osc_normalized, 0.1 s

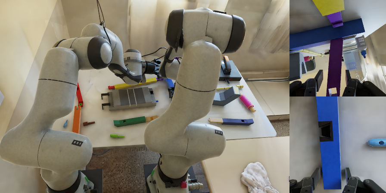R 453 -352 14, -2 3 -100, 7 -100 -3, 52. L 623 -325 101, 14 -95 -28, 97 8 21, 48. Camera -317 -1 922, 66 -13 -74, -12 -99 7

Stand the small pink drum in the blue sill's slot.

[0.000, 0.000, 0.000, 0.000, 0.000, 0.000, -0.17, -0.003, 0.005, 0.002, 0.000, 0.000, 0.000, -0.09]
